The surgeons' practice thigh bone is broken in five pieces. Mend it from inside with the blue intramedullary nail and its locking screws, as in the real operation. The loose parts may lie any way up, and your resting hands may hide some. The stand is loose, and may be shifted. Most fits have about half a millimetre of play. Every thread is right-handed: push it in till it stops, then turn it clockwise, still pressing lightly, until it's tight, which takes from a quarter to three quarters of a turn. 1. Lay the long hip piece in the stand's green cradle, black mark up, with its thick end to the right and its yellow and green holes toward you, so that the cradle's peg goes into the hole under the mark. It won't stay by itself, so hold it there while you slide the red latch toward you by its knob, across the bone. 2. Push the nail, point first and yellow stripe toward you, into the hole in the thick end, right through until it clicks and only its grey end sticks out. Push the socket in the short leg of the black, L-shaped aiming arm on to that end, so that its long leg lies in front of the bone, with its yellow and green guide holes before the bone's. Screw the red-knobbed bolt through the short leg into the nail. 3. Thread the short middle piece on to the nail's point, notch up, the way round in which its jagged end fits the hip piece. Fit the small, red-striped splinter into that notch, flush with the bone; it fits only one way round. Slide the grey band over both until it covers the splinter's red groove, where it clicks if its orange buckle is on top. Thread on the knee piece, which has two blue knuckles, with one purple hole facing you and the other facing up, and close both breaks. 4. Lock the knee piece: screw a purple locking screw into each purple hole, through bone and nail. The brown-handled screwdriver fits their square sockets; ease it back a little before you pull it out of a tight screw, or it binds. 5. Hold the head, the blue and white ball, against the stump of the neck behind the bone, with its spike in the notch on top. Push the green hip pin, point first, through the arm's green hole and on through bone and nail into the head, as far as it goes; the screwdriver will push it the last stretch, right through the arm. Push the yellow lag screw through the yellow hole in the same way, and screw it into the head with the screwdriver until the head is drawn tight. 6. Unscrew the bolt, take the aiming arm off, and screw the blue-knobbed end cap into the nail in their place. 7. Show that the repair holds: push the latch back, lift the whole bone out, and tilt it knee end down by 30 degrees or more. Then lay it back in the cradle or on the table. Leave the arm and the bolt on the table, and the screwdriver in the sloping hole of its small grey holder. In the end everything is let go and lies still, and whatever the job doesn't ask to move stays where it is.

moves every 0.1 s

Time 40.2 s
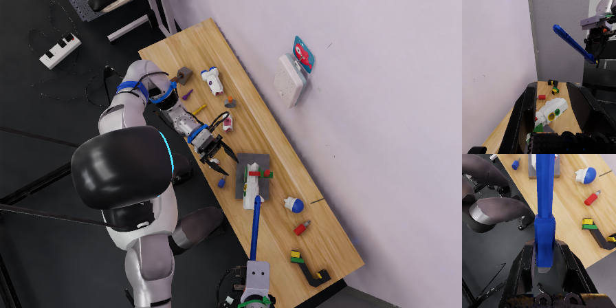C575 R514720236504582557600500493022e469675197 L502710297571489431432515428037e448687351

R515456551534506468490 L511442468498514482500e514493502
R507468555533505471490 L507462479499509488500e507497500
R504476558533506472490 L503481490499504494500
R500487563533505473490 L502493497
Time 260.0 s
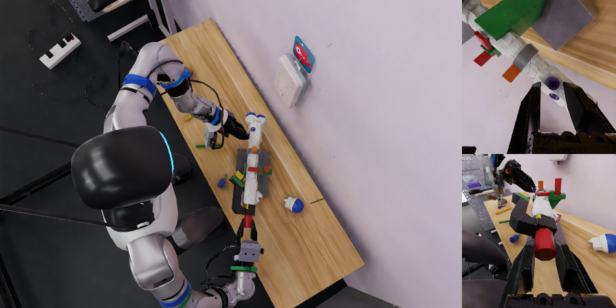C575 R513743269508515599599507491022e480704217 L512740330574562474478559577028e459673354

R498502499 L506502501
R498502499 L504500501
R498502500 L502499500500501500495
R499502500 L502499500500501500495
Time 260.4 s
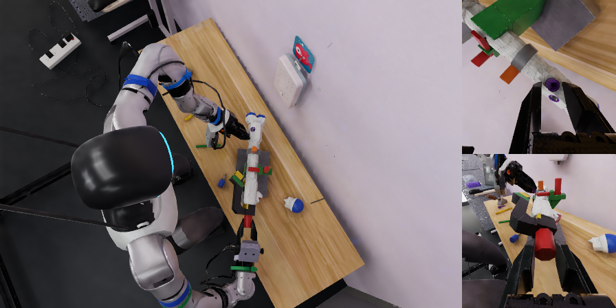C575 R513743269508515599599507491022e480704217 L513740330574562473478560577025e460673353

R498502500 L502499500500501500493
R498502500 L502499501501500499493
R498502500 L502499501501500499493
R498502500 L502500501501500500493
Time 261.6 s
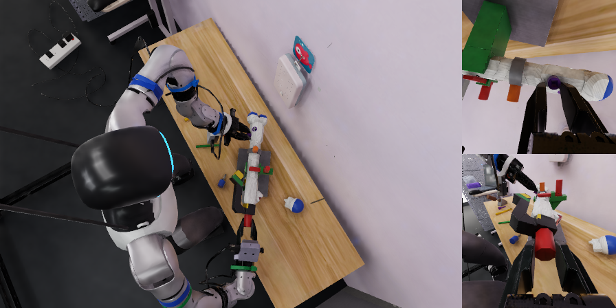C575 R513743269508514599599507491022e480704218 L514740330573568492501511599017e467671350

R499503498 L496504498540519497500e509505495
R498503498 L498502498540519496506
R498503498 L498502498540519497500
R498503498 L498502498540520497500
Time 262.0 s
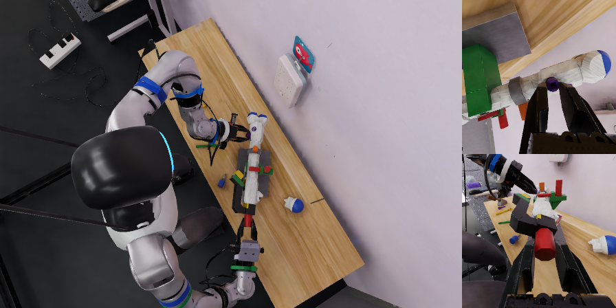C575 R513743269508514599599507491022e480704218 L513740330576565509521463591016e471673347

R498503498 L498502499541520497500
R498503498 L498501499540520497500e514509486
R498503498 L498501500527513498500e506507493
R498503498 L499501499513507500500
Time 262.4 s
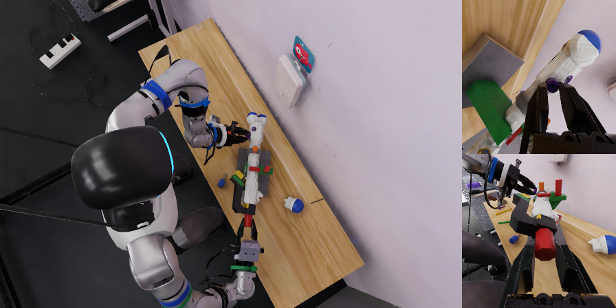C575 R513743269508514599599507491022e480704218 L513741331580556518533431565016e476675343

R498503498 L499501499504503501500
R498503498 L498501499
R498502499 L498501499
R499502499
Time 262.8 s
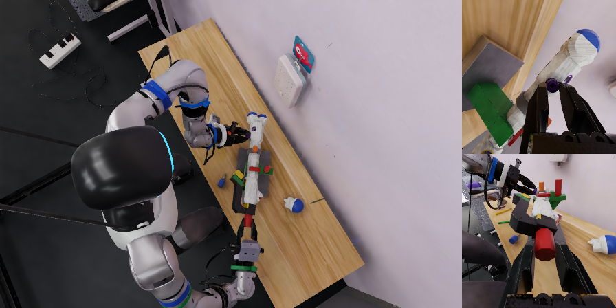C575 R513743269508514599599507491022e480704218 L513741331581556519534430563015e476675343

R498502499
R499502499
R499502499
R499501499
hold
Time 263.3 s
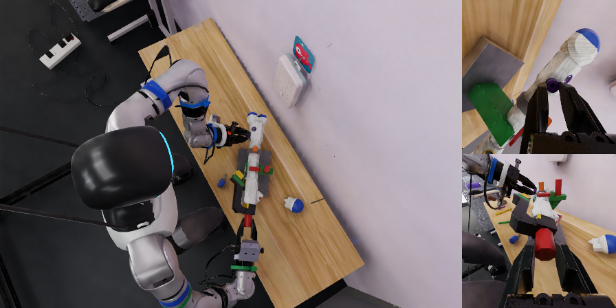C575 R513743269508514599599507490022e480704217 L513740331581556518535430562015e476675343

hold
hold
hold
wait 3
L500501500500500500514
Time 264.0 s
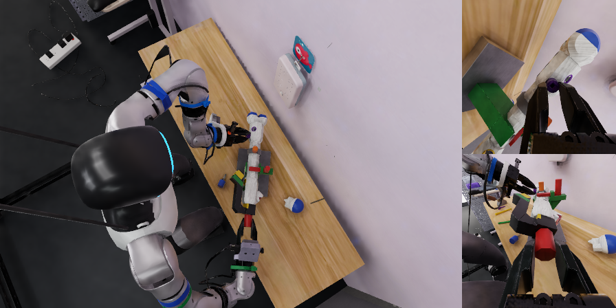C575 R513743269509514599599507490022e480704217 L513741331581556518535430562018e476675343

L500501500500500500513
L501499501500500499508
L501499500
hold
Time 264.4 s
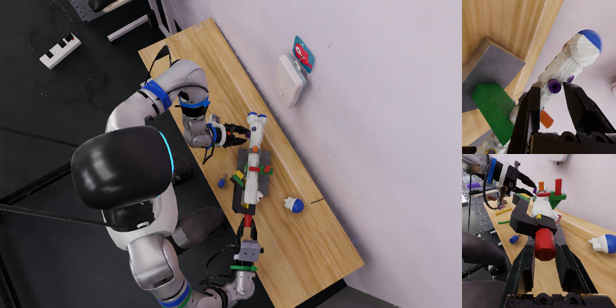C575 R513743269508514599599508490022e480704217 L513741330580557518536430562028e476675343

hold
hold
hold
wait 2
L493496501485493502500
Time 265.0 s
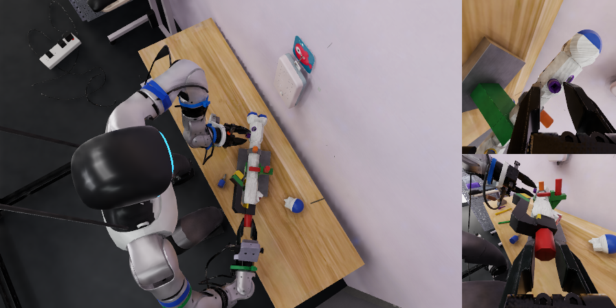C575 R513743269508514599599508490022e480704217 L513741331580557518535431564028e475675344

L486493502469486504500
L480495501459480507507
L479499500458479509507
L479504502459477512500
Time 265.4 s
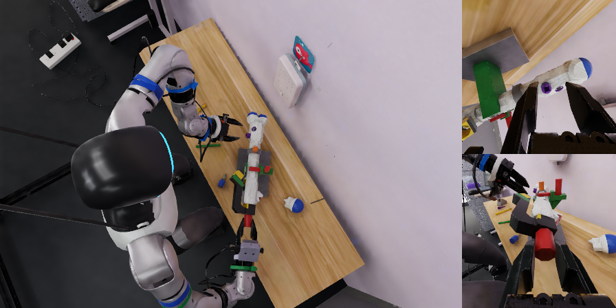C575 R513743269508515599599508490022e480704217 L506740334572569509520467592035e465670351

L480506506460475513500e466491515
L481507508460474513500e468492512
L483507507460475513500
L485506506460475512500
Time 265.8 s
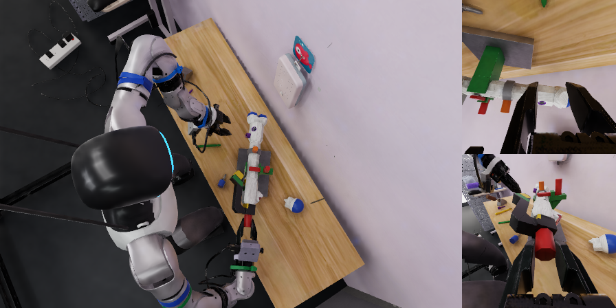C575 R513743269508515599599508490022e480704217 L499742337559581493492514599035e455667355

L483507509460473512500
L482507510460472511500
L483506511460471510500
L484505510460471508500
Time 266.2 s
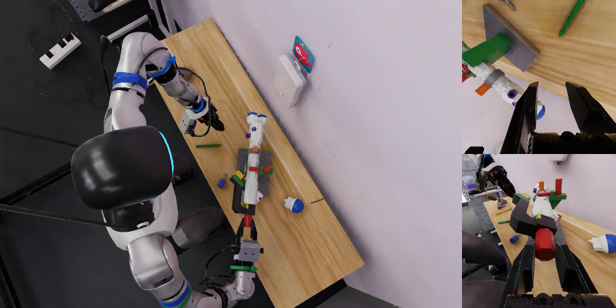C575 R513743269508515599599508490022e480704217 L492745340552581472459552575035e451666356

L485504512461470507500
L486503513461468506500
L488502512461468505500
L488501514463466504500
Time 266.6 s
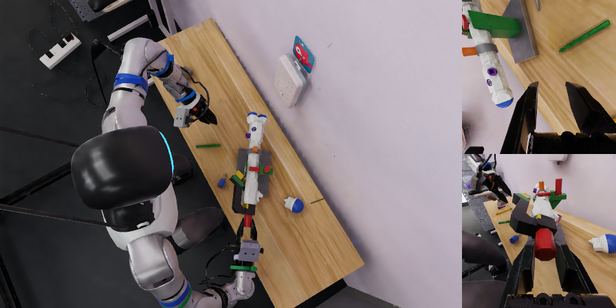C575 R513743269508515599599508490022e480704217 L485748343558570457434570526035e450673355

L489500517465464503500
L490499519467463501500
L491498521468462500500
L491498520469461499500
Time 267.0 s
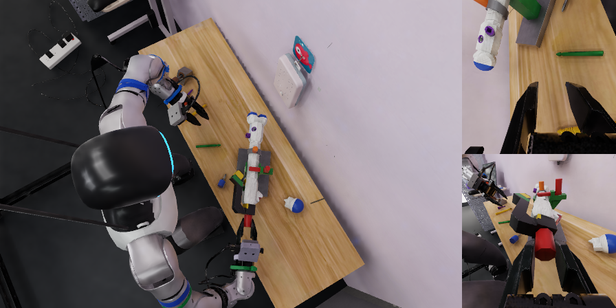C575 R513743269508515599599508490022e480704217 L478752346571557459430564468035e446686352

L491496521471460498500
L493493526475459497500
L493491528477459495500
L496492530479456494500
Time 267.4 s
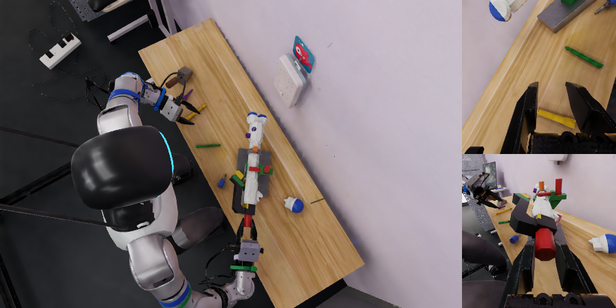C575 R513743269508515599599508490022e480704217 L472753351585549480456543421035e433696344

L490496529480455496500
L484502526480455499500
L479506523481455501500e479488501
L477508522482454502500e480489500
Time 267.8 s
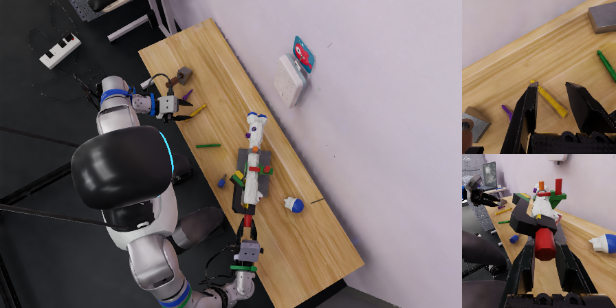C575 R513743269508515599599508490022e480704217 L467755357587547514505521402035e427694344

L478507522484454502500
L478507521486454502500
L473509521487452503500
L469510520488452504500
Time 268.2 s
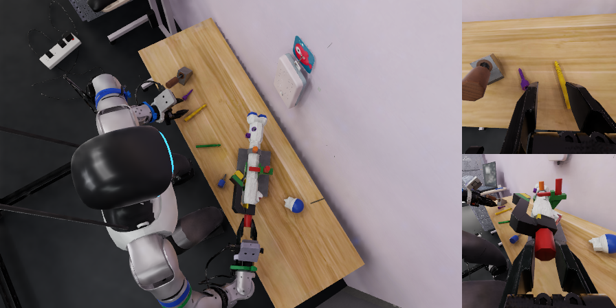C575 R513743269508515599599508490022e480704217 L461757363569554549555505417035e424692344

L467510520489452505500
L474507514493468504500
L483504507497484503500
L489501504500495503500
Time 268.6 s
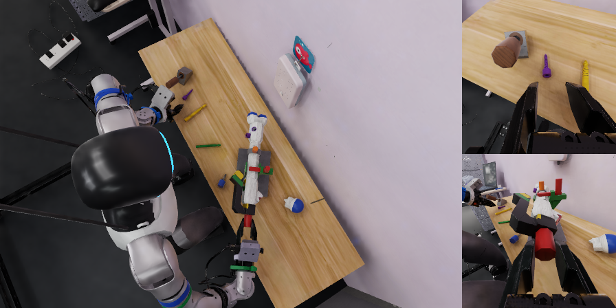C575 R513743269508515599599508490022e480704217 L456759367549559564579501439035e423692344

L491501501500497502500
L492501501
L492501501
L494500502
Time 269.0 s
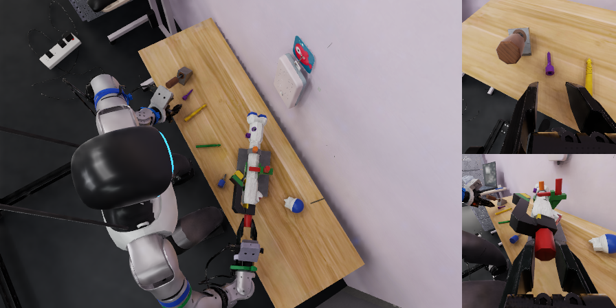C575 R513743269508515599599508490022e480704217 L455760367547560565580501441035e423692344

L497499502
L498500501
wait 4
L506507506
L513515512500499501500
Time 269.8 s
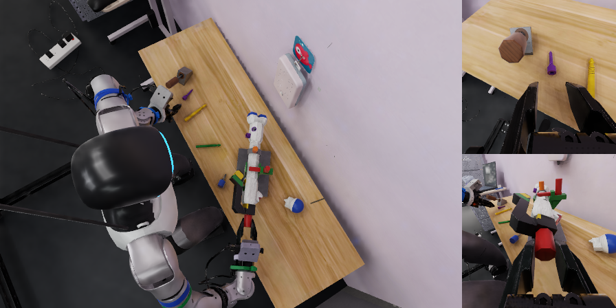C575 R513743269508515599599508490022e480704217 L455761368546560565581502441035e424693343

L515518514
L512516514
L508512512e502510492
L508511509e500510491
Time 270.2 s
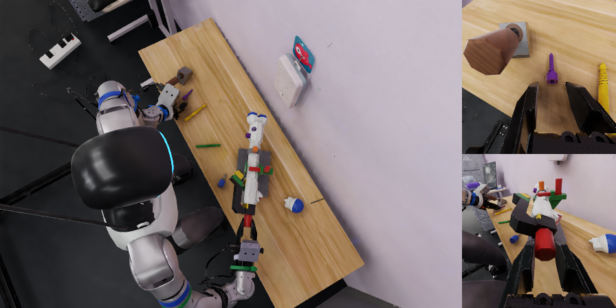C575 R513743269508515599599508490022e480704217 L459766372544561566582502443035e427697342

L509508510
L509508509
L507505507
L503505502
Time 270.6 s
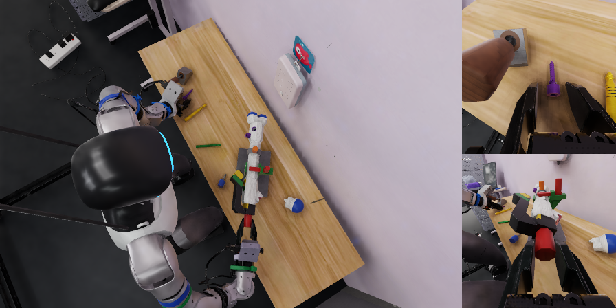C575 R513743269508515599599508490022e480704217 L461767376546559566581502442035e427699340

L500504498499499501466
L500504497498499501466
L499504498499499501480
L500504498498499501487
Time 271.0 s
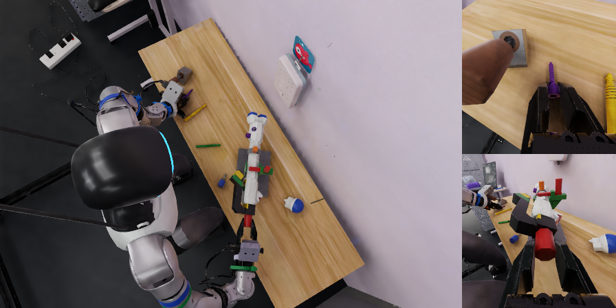C575 R513743269508515599599508490022e480704217 L462767376546559567581502442014e428699340

L499504498499499501487
L499503497498500501487
L500503498
L500503498
L499502499
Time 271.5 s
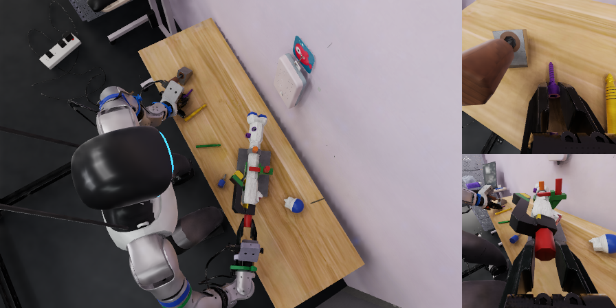C575 R513743269508515599599508490022e480704217 L462767376546559567582502442014e428699340

L500502498
L499503498
L499502499
L499502498
L500502498
L499502498
L499502498
L499502499
L499502499
L499502499
L501491497500501501490
L502479496501502502490
L513471490511513509490
L525467485521523514490
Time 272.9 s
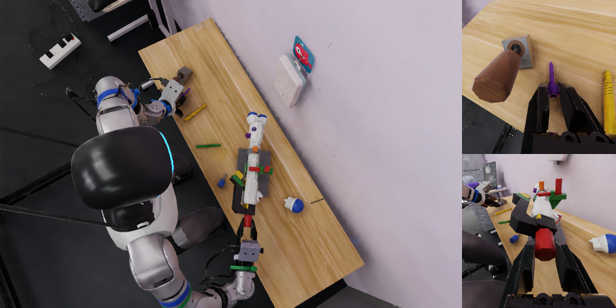C575 R513743269508515599599508490022e480704217 L461762375542560567577515438014e427693344

L534470480526530517490
L531473478527532519490
L529476477527532520490
L528477476527532521490e512488510
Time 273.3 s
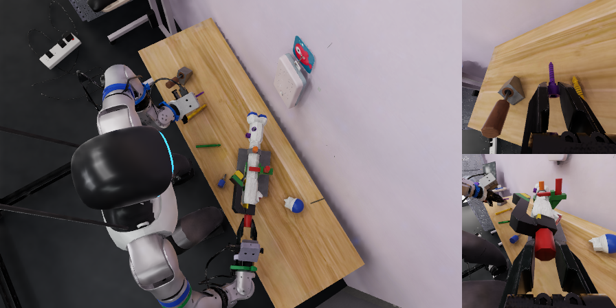C575 R513743269508515599599508490022e480704217 L472754368553551568543553426014e433689349

L527478475527531522490e512489508
L530476476527531521490
L534473478527532520490
L530475477526531521490
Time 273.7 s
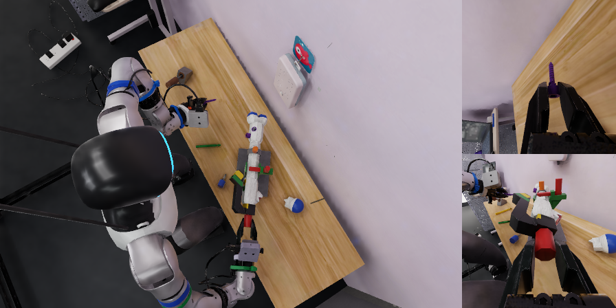C575 R513743269508515599599508490022e480704217 L481746361563546562498581441014e440685352

L528477476526531521490
L527478475526531521490
L528478475527531521490
L528478474526531522490e525499498
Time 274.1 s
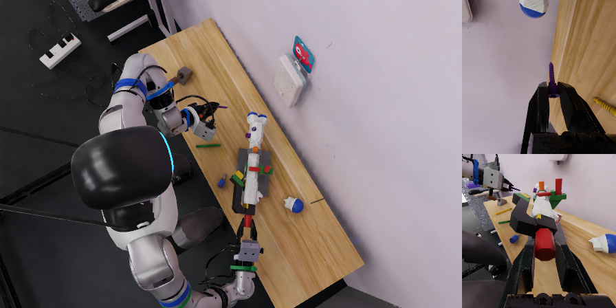C575 R513743269508515599599508490022e480704217 L491739353572546551458588479014e449683353

L526479476526529522490e528497496
L526478478526529522490
L530475478526530520490
L523480478527529523490
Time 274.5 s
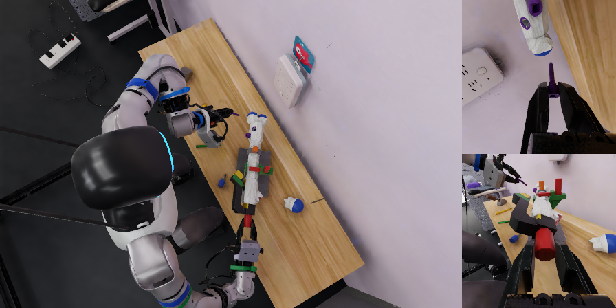C575 R513743269508515599599508490022e480704217 L502731346577550540438574526014e463679349

L522482478527528524490
L520483482527527524490
L513489489528524526490
L515489487527524524490
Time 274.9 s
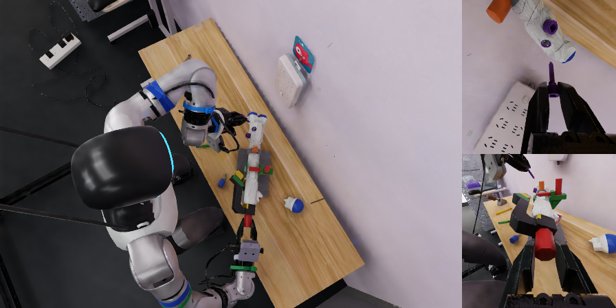C575 R513743269508515599599508490022e480704217 L511723338574559533439539569014e483664336

L512499491517516516490
L505510499507506509490
L502513503500499504490
L506508497
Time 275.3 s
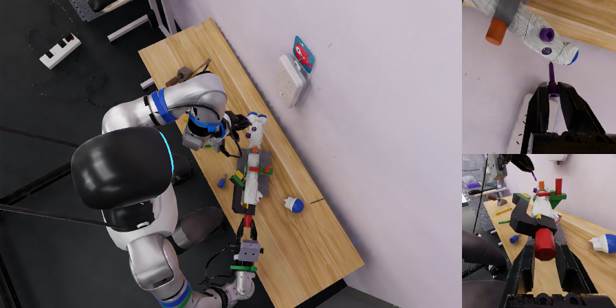C575 R513743269508515599599508490022e480704217 L513726336570564533442523578014e489659325

L505503497
L504501497
L503500497
L503499497
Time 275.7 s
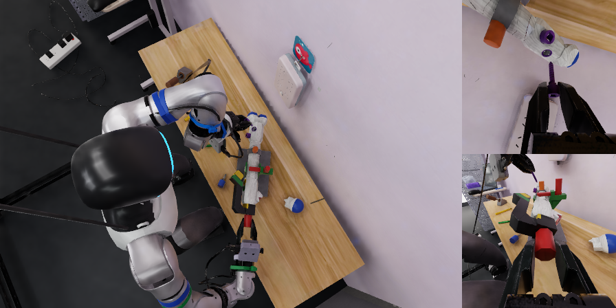C575 R513743269508515599599508490022e480704217 L513727336570564533442523578014e489660325

L503499497
L503499497
L503499497
L502499498
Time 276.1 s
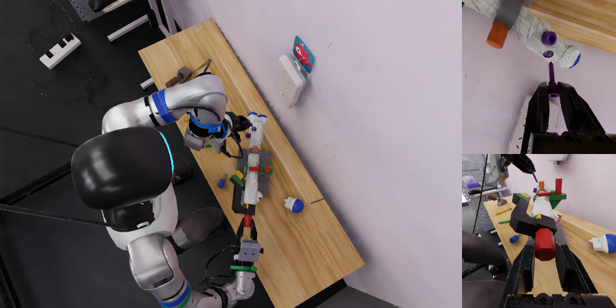C575 R513743269508515599599508490022e480704217 L513727336570564532443524578014e489659324

L501499499
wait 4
L502502500498501501490
L503504500497502502490
L503506501495503503490
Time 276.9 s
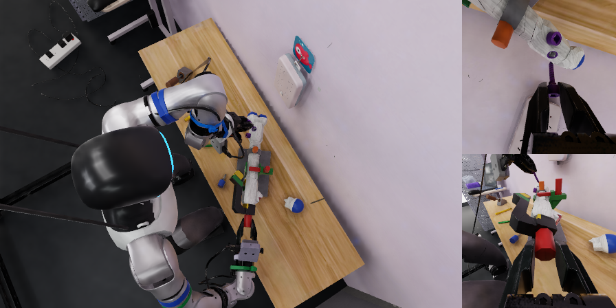C575 R513743269508515599599508490022e480704217 L515727335570566529444526578014e489658325

L502507501495503504490
L502505498496503502490
L499506496498503503490
L499505497
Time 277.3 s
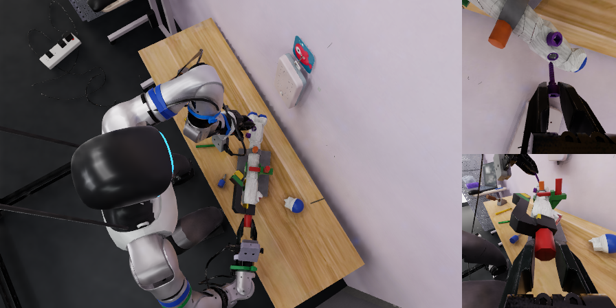C575 R513743269508515599599508490022e480704217 L516728336569568525445527579014e487658329

L500506499
L500507500
L500508500
L501507500
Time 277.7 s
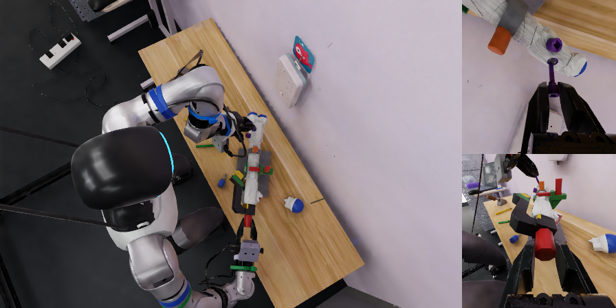C575 R513743269508515599599508490022e480704217 L516730336569568524445527579014e487659329

L501507500
L502508500
L502510499
L501507499e498509505
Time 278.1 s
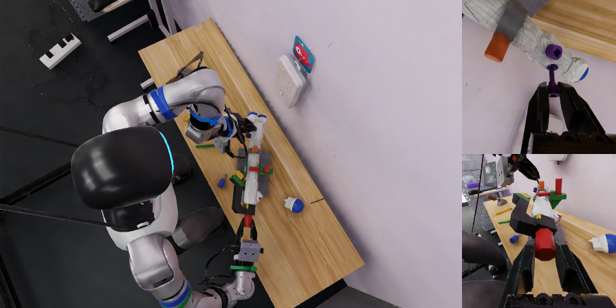C575 R513743269508515599599508490022e480704217 L517732335568569524445527579014e488661329

L500504500e498506505
hold
hold
hold
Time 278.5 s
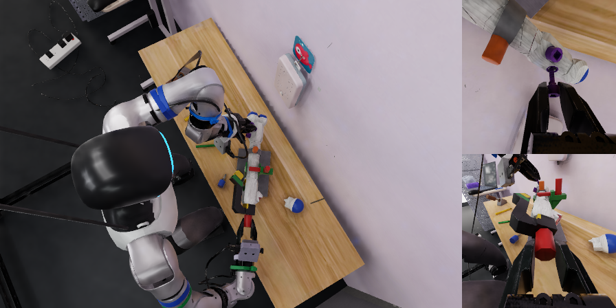C575 R513743269508515599599508490022e480704217 L517733335569569524445527579014e487662330

L500504499500500500506
L501507499
L503509499
L504509498
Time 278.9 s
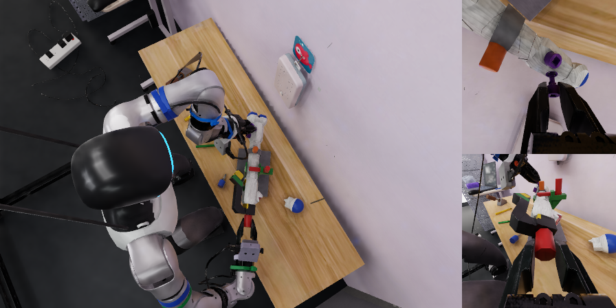C575 R513743269508515599599508490022e480704217 L517735335568569524445527579015e487664329

L503509498
L503509498499500501500
L502506498e497505505
L501504498e497503506
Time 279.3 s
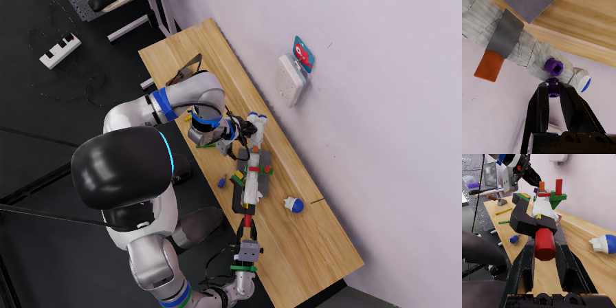C575 R512743269508514599599507491022e480704217 L518737335568569525444526579015e486666331

L500503498504515499500
L500502498510530499500
L499503495513542498500
R501502499 L500501496517546497500
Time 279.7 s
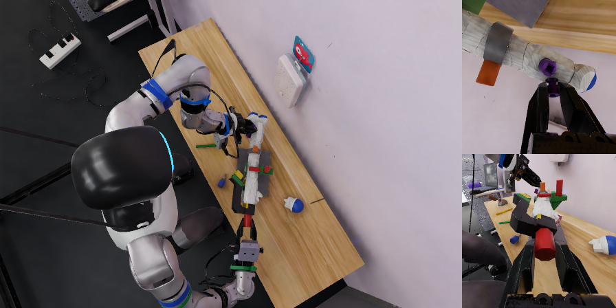C575 R512742269508514599599507491022e480704217 L518737335575565508472521594015e478668343

R501502499 L499503494519548498500
L499504495518546498500
L499504498517544498500
L498504498516544498500
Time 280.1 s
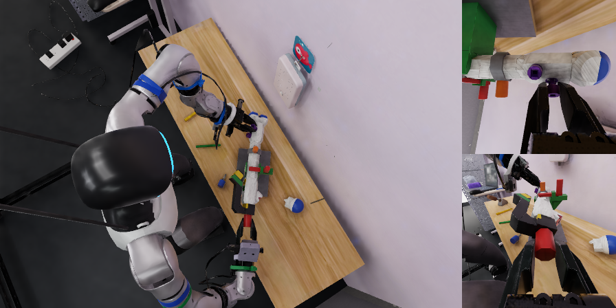C575 R512743269508514599599507491022e480704217 L518737335575563479525502597015e471668348

L498504498517543499500
L498504499517543499500
L498505500517543498500
L499504500516543498500e499514499
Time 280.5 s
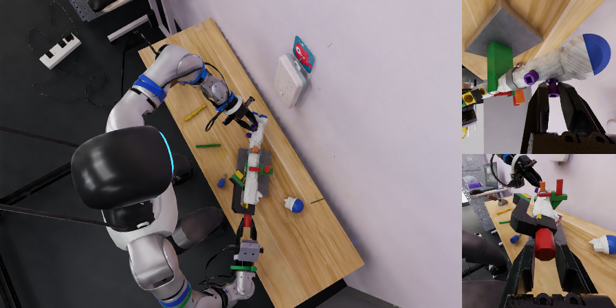C575 R512743269508514599599507491022e480704217 L518737335560566455570483570015e470669349

L499504501517542498500e500519497
L500504501517542498500
L501503502512527498500
L501503503506511499500
